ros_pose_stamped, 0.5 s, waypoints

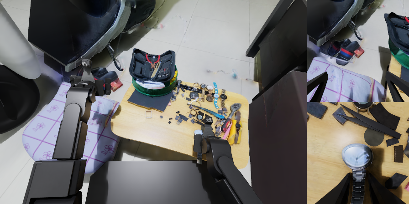R 372 -183 13, 35 -4 -93, -11 -99 1, 30. L 601 277 163, 84 10 -54, 1 -99 -16, 99. Base. Camera 218 27 626, 51 0 -86, -1 -100 0
right_pose: {position: {x: 0.3716, y: -0.1829, z: 0.0133}, orientation: {x: 0.982, y: -0.051, z: 0.181, w: 0.013}}
right_gripper: {position: 0.0300}
left_pose: {position: {x: 0.6008, y: 0.2773, z: 0.1630}, orientation: {x: -0.877, y: 0.032, z: -0.474, w: 0.072}}
left_gripper: {position: 0.0992}
base: {forward: 0.0000, left: 0.0000, turn_left: 0.000}

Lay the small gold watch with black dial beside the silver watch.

right_pose: {position: {x: 0.3745, y: -0.1786, z: 0.0362}, orientation: {x: 0.987, y: -0.055, z: 0.153, w: 0.004}}
left_pose: {position: {x: 0.6008, y: 0.2771, z: 0.1630}, orientation: {x: -0.877, y: 0.032, z: -0.474, w: 0.072}}
